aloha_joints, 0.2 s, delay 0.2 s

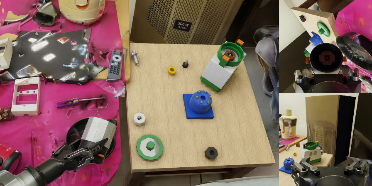R joints -94 69 103 116 26 -29 -76, 304 -467 261, 90 35 -27, 37 -93 2, 97. L joints 155 -9 -64 -119 82 19 -33, 309 188 116, 61 -76 -23, 40 55 -73, 75. Camera 3 205 869, 50 -16 -85, -9 -99 14
[2.699, -0.150, -1.125, -2.073, 1.425, 0.325, -0.574, 0.78, -1.638, 1.212, 1.793, 2.026, 0.460, -0.503, -1.319, 1.00]

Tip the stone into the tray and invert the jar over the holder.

[2.645, -0.247, -1.049, -1.957, 1.353, 0.137, -0.814, 0.35, -1.638, 1.212, 1.793, 2.026, 0.460, -0.503, -1.319, 1.00]
